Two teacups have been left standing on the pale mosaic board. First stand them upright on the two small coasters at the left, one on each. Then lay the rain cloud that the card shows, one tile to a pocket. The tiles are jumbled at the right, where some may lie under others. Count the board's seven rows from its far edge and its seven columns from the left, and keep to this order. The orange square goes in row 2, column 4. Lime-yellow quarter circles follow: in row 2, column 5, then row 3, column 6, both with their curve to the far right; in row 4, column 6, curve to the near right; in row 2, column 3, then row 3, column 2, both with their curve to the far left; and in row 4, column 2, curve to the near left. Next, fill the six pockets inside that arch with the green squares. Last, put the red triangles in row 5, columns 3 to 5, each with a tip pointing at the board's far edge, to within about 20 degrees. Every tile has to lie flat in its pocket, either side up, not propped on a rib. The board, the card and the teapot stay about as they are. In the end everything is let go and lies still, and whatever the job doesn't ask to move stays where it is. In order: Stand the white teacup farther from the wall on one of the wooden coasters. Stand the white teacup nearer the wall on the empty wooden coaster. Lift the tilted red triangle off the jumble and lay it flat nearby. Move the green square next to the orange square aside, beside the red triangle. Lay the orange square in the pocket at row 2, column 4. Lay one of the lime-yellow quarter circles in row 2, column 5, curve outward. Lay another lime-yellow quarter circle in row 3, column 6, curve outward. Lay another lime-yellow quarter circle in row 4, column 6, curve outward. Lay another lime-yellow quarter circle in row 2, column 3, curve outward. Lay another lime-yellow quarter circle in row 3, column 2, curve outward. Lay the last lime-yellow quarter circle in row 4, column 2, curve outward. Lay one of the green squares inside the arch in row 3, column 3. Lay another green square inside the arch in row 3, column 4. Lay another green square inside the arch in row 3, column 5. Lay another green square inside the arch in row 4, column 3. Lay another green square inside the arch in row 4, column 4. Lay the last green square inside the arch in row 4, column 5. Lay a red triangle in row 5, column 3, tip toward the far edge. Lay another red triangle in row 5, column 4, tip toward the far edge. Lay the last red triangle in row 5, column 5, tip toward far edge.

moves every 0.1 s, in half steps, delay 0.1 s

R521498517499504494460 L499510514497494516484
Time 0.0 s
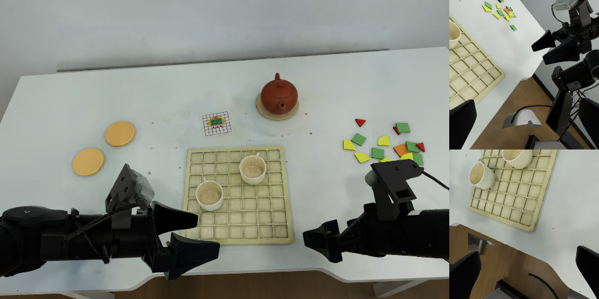C557 R529634293444579527582547533100 L481619288589543514541435436100

R540498533497510487460 L498520528493488531484
R579494563496518473460 L496538556487478561492
R609492586493524464464 L494544566484474574500
R585494563496518473477 L493532562489474561500
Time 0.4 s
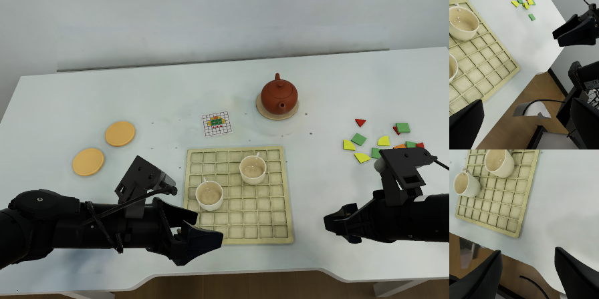C557 R537634300454584529588540526047 L481623293577562516558443442085

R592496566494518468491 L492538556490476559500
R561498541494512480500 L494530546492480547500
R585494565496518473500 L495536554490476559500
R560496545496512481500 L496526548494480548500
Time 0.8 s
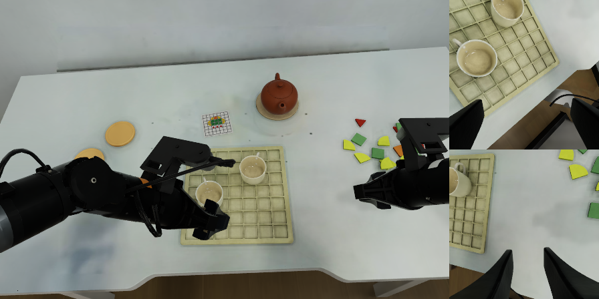C557 R550633310470591530595526516031 L480630301549585517580463454085

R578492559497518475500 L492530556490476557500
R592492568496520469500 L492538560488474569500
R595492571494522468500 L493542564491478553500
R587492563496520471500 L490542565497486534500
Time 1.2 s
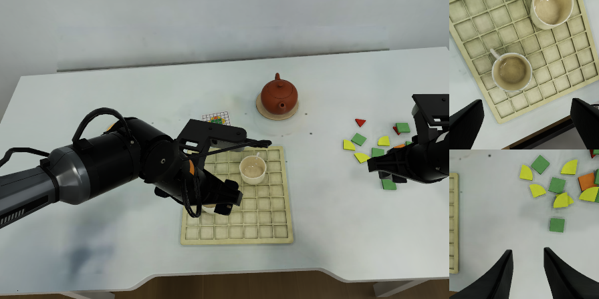C557 R562633320486595530599512507031 L479636311516598515594490466085

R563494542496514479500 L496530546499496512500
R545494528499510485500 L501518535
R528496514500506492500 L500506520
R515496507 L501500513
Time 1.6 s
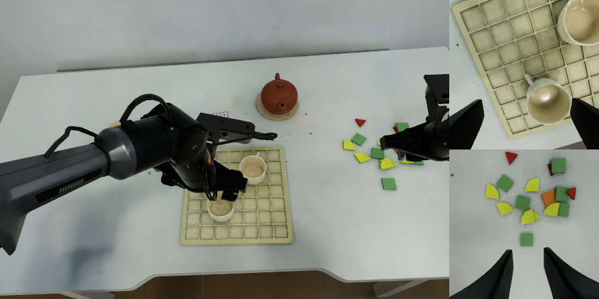C557 R571632327499596528600501499031 L478642317505599513595499470085

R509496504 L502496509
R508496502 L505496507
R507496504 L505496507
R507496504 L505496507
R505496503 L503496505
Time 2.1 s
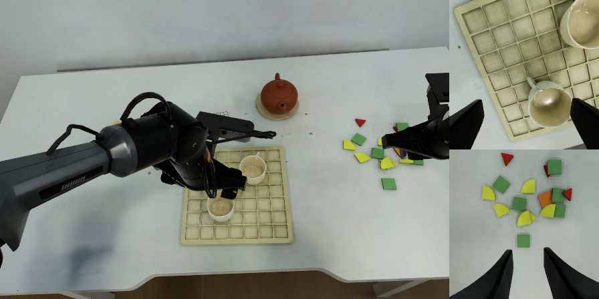C557 R572632328500596528600500499031 L478642318505599513595499470085

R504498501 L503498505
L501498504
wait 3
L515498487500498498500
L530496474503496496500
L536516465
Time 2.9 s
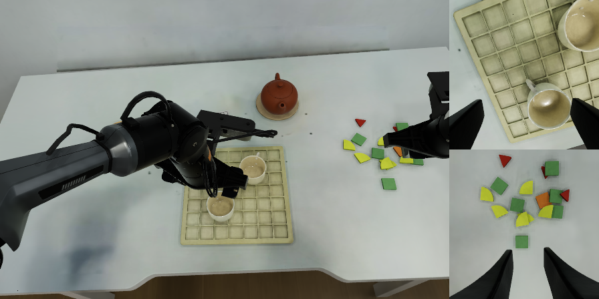C557 R573632328501596528600500498031 L479642318506599514595499470085

L537534461
L520552472
L506562481
L498554489
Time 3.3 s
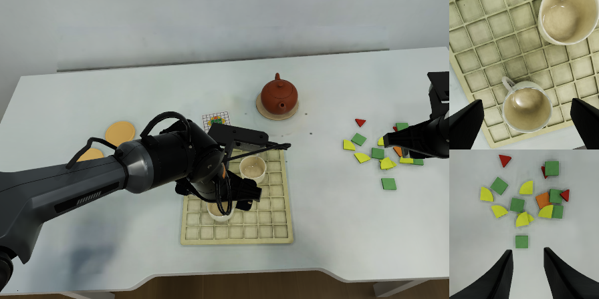C557 R573632328501596528600500498031 L484646314507598516596498471085

L498540489
L498522491
L498512491
L498508489
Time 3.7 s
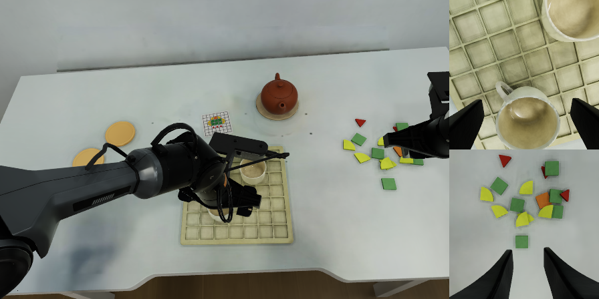C557 R573632328501596528600500498031 L485652314507598517596498471085

L496508489
L496508489
L498506491
L499504494
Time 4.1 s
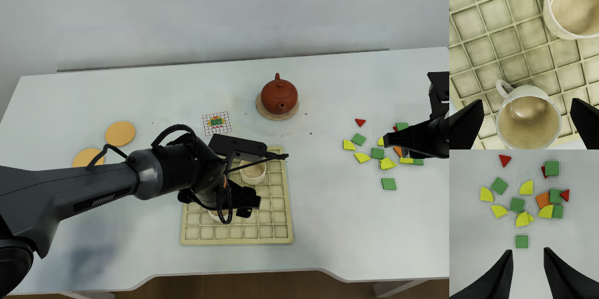C557 R573632328501596528600500498031 L484652314507598516596498471085

L499502496
hold
hold
hold
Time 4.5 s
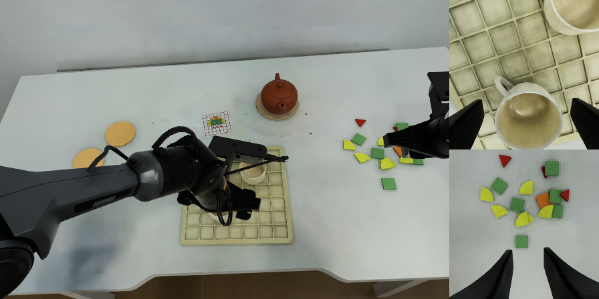C557 R573632328501596528600500498031 L484653313507599516596498471085

hold
L502498500500498500460
L502498500500498500460
L500498500500500500473
L500498502500500500488
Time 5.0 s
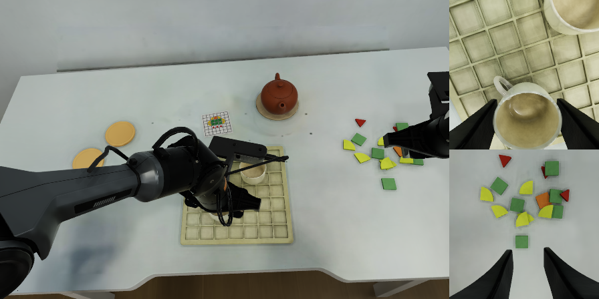C557 R573632328501596528600500498031 L484653313507599516596498472056

L500500502500500500488
L500500502500500500488
L498476502
L495454503
L455442519498494500490
L417436538500488498490
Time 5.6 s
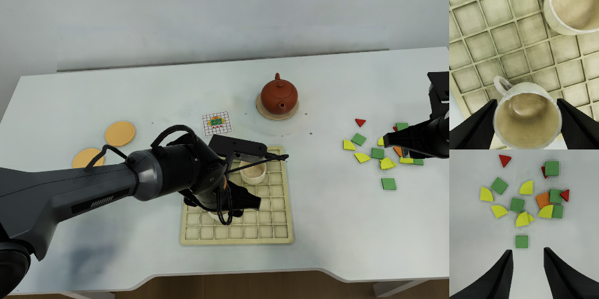C557 R573632328501596528600500498031 L483650313506599515596499472056

L380456555500482498490
L363476559500478498490
L356490556500478500490
L354492555500478500490
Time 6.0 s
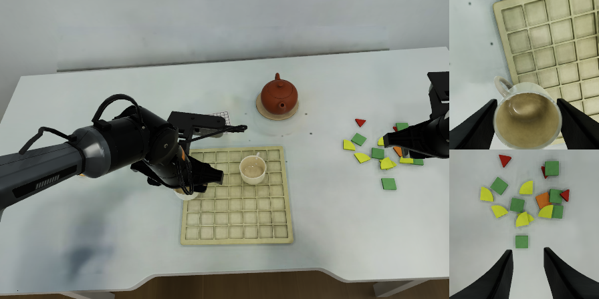C557 R573632328501596528600500498031 L464644322504599517598499481056

L355492558500480498490
L357492558500480498490
L357492558500480498490
L358490562500478498490
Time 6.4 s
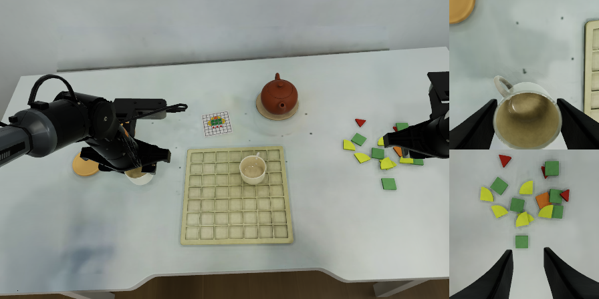C557 R573632328501596528600500498031 L439644332502599517600499494056

L363494559500480498490
L366496556498480498490
L386506548500482498490
L403514543500484498490
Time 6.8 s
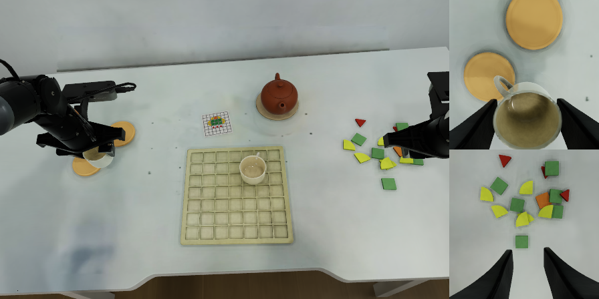C557 R573632328501596528600500498031 L416644342499598517600500506056

L439532526500490498490
L470546514
L490540508
L496530507
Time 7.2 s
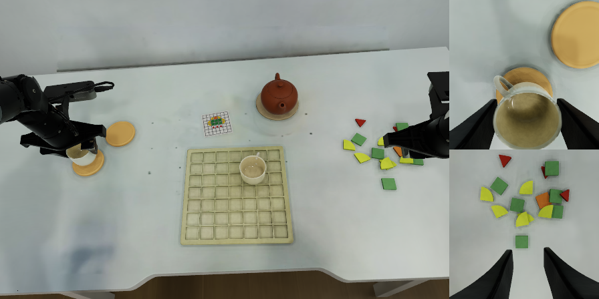C557 R573632328501596528600500498031 L406650346498599516599500510056

L499514504
L500506502
hold
hold
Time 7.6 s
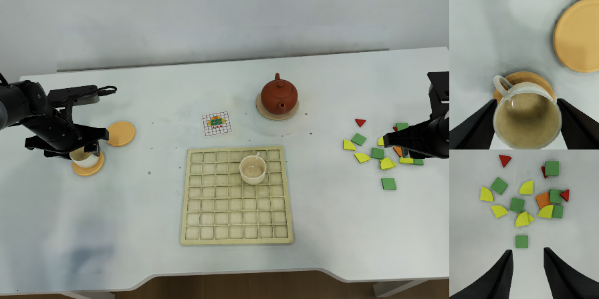C557 R573632328501596528600500498031 L406652346499599517599500510056

L500502502501498496523
L500502502501498496523
L500502500500498498515
hold
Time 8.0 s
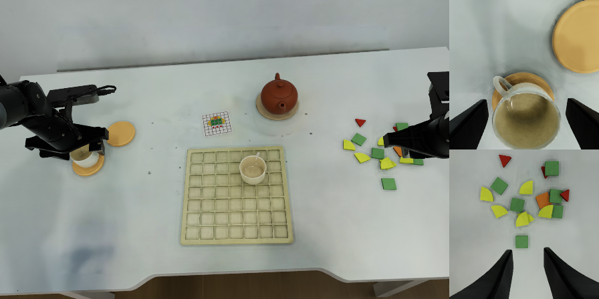C557 R573632328501596528600500498031 L406652347500598517599499510076

hold
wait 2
L496476497498500500507
L496450497498500502507
L532422492500510502500
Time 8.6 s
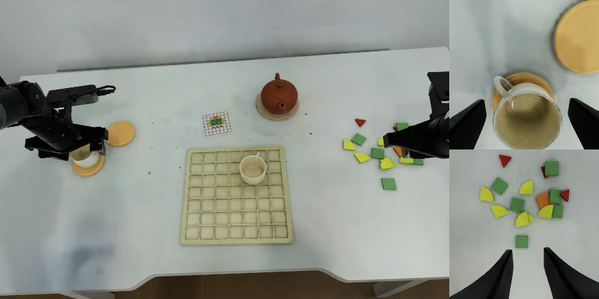C557 R573632328501596528600500498031 L406652346500599517599498511082

L569400492502520500500
L617420488502532500500
L649448482504540501500
L665468475502544500500
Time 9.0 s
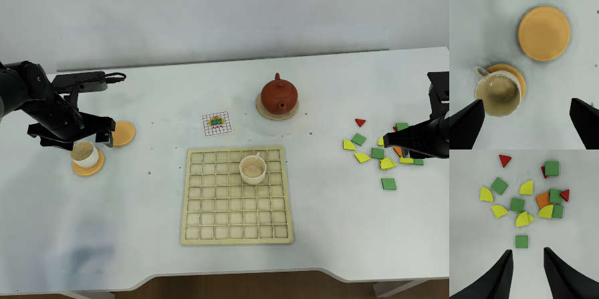C557 R573632328501596528600500498031 L418641345502598517600498500083

L666476469500546502500
L664480469500544502500
L664480469500544502500
L665478473502544502500
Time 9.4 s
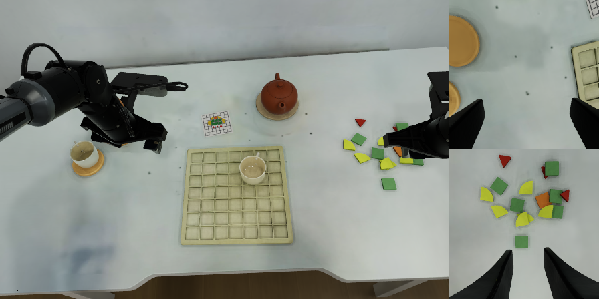C557 R573632328501596528600500498031 L446638341507598516597497474083

L665482475502544502500
L663484473500546502500
L663484471500546502500
L649490472500542502500
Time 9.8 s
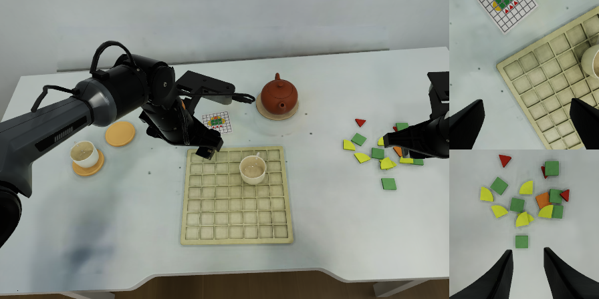C557 R573632328501596528600500498031 L474636337512598515587497451083

L636494473500540502500
L606506481500526502500
L583514485502514502500
L553514489
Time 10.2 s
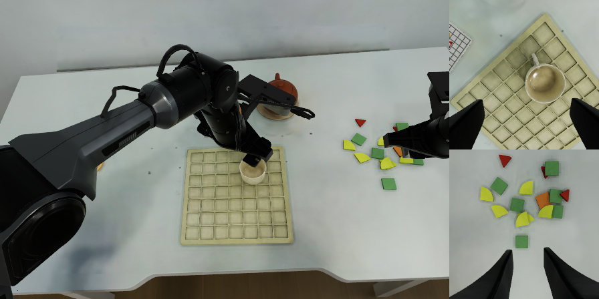C557 R573632328501596528600500498031 L496637334515598512576497435083

L532510492
L517500497
L508494500
L506490501
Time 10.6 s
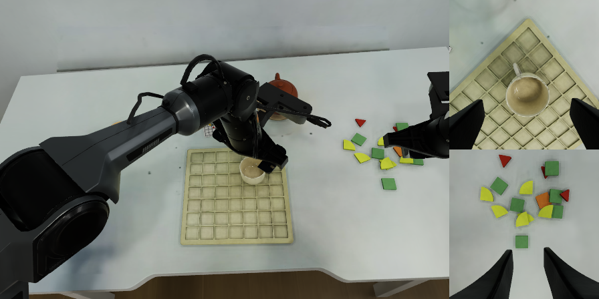C557 R573632328501596528600500498031 L501640333515598511575496434083

L504490501
L504490501
L504492499
L504492499
L500496498
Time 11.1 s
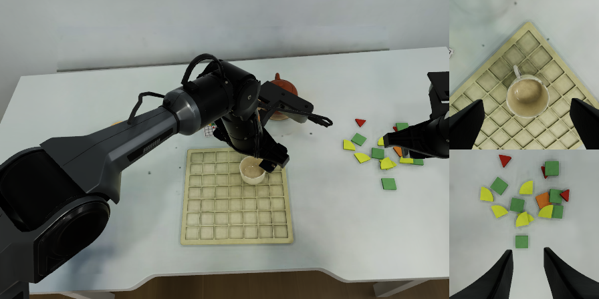C557 R573632328501596528600500498031 L501640333515598512575497434083

hold
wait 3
L500520498
L500540498498502502500
L502560498
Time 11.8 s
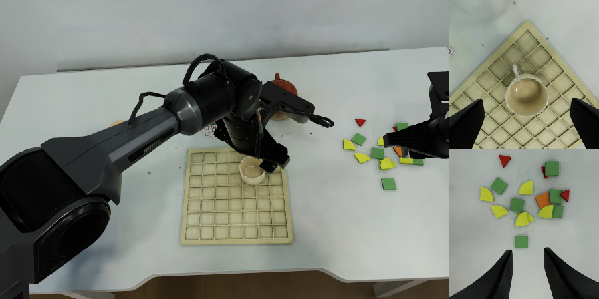C557 R573632328501596528600500498031 L501640333514598512575498434083

L502574498
L502564498
L504550499
L504528501
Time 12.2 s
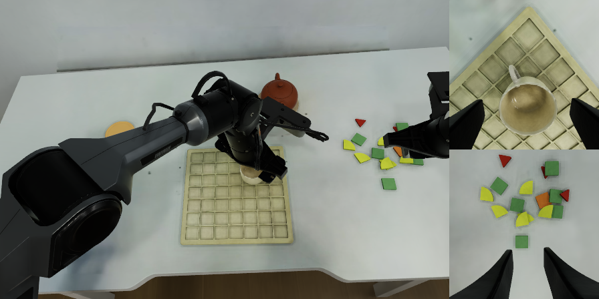C557 R573632328501596528600500498031 L501650332512599511575498434083

L506514501
L504508501
L504508501
L502508500
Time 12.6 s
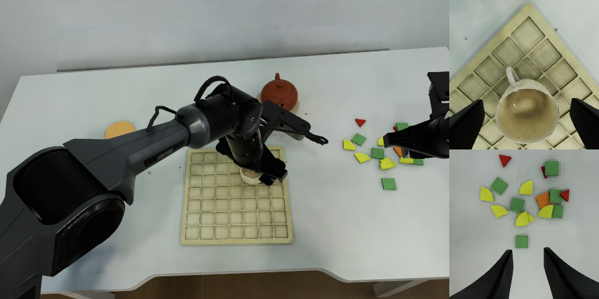C557 R573632328501596528600500498031 L501651332513599511575498434083

L502508500
L502508500
L502504500
hold
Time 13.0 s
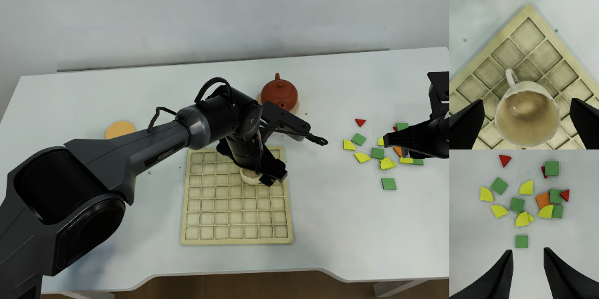C557 R573632328501596528600500498031 L501652333513598512575498434083

hold
hold
L500500500498500500460
L500500500498500500460
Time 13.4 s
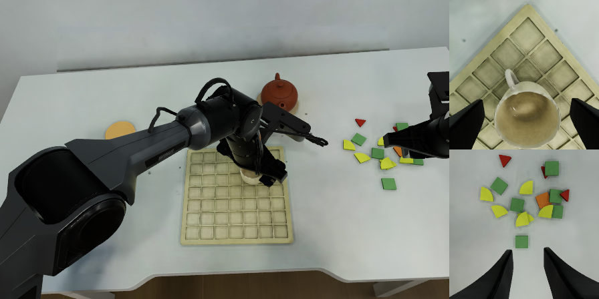C557 R573632328501596528600500498031 L501652333513598512575498433077

L500500500498498500474
L500498500498498500488
L500498500498498500488
L500498500500498500488
L495474503
L491450504
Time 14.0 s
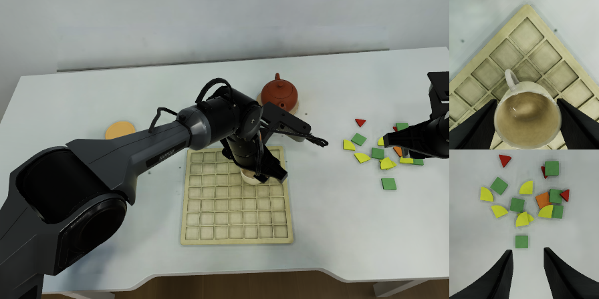C557 R573632328501596528600500498031 L502652332513598511574498433056

L451440520500486500490
L410434538502474500490
L374452555502462498490
L352472561502454498490
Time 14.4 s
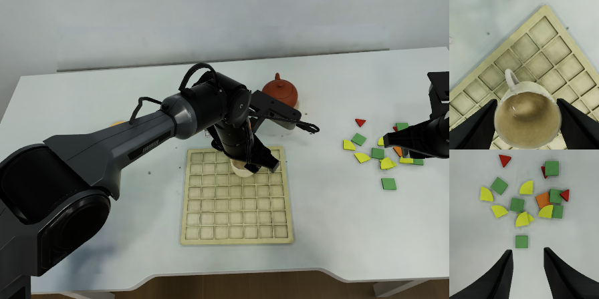C557 R573632328501596528600500498031 L494645335512599511579498439056

L345488559502454498490
L348490562504454499490
L349488566507456497490
L351486567507456497490
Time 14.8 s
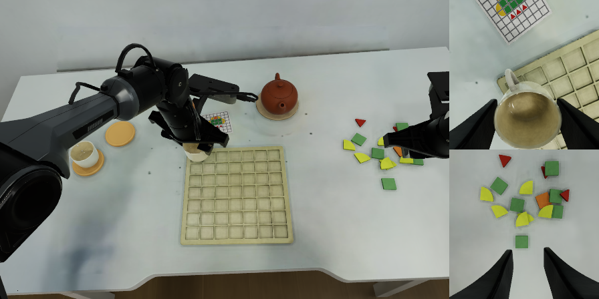C557 R573632328501596528600500498031 L469645345508599512592497461056

L350486563504456499490
L349488558504456499490
L353488559504458499490
L357494556502458500490
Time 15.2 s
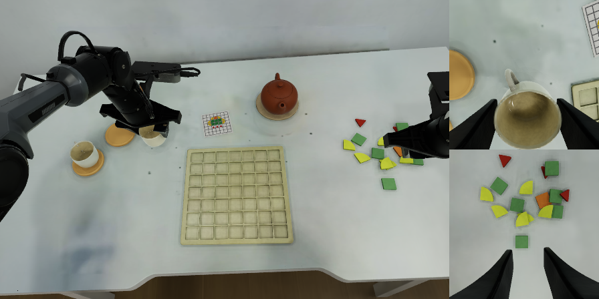C557 R573632328501596528600500498031 L444644355505599516599497484056

L378506548500464500490
L394514539500468500490
L432532523500480500490
L463546511500490500490
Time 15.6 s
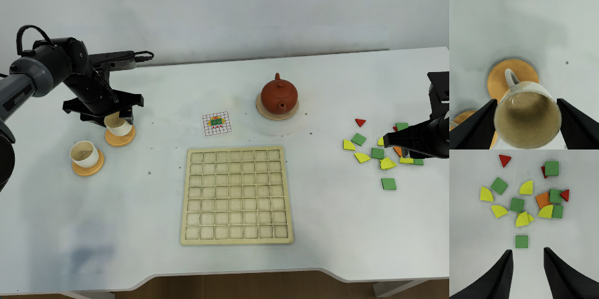C557 R573632328501596528600500498031 L424646363502599517600497504056

L486540507
L495530505
L495516503
L495504503
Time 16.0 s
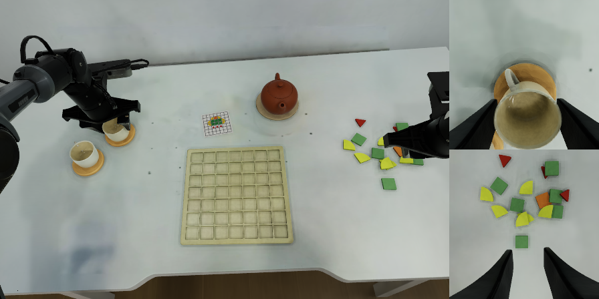C557 R573632328501596528600500498031 L421652364502599516600497507056

L495504503
L496504501
L496504501
L496504501
L496504499
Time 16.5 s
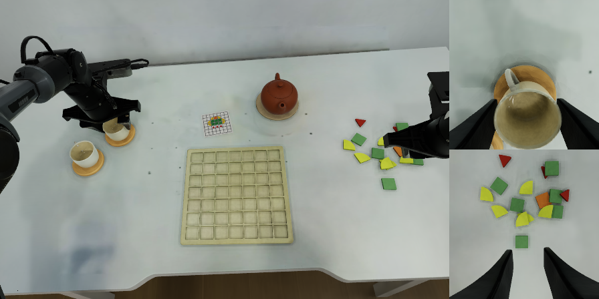C557 R573632328501596528600500498031 L421652364502599517600497507056

L498504500
hold
hold
hold
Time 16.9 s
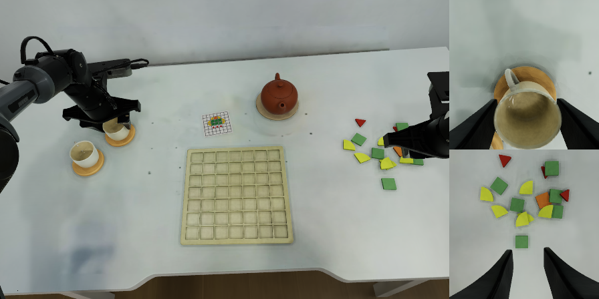C557 R573632328501596528600500498031 L421652364502598517600497507056

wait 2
R503506505496484499500 L498502498500500500523
R507512508493468496500 L498502498500500500523
R515522515486438491500 L498480498498500500521
R518530522481418486500 L500450502500498500508
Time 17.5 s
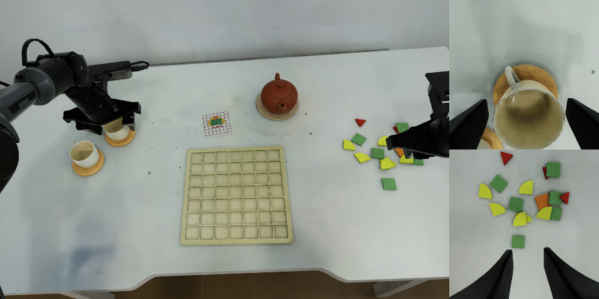C557 R575633329500596526600497509031 L421653364502599517600497507078

R523536525480402479500 L499418487
R527538526481396476500 L499390473
R531540529485394472500 L500396449
R532542531490394471500 L501418429
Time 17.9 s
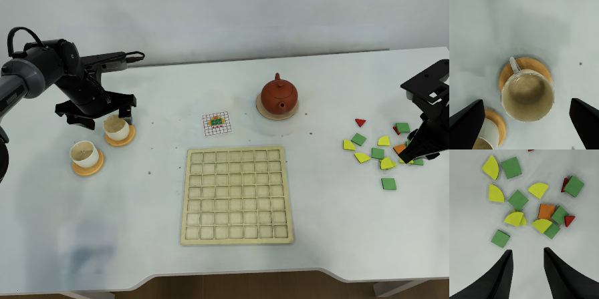C557 R578639333499599516581491558031 L421643361502599517600497508083

R529542527494398470500 L500448424
R525542526500404471500 L498462430
R521540525503426476500 L499470455
R520542523504444482500 L500472471
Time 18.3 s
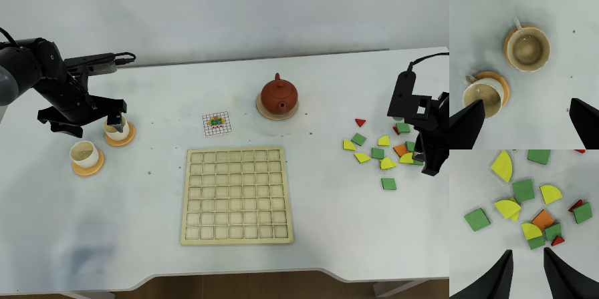C557 R583645337506599514536485592031 L421636349502599515600497508083

R511540515502470490500 L498476489
R506536509501486496500 L499480496
R503524505 L500482502
R502514500 L500484502
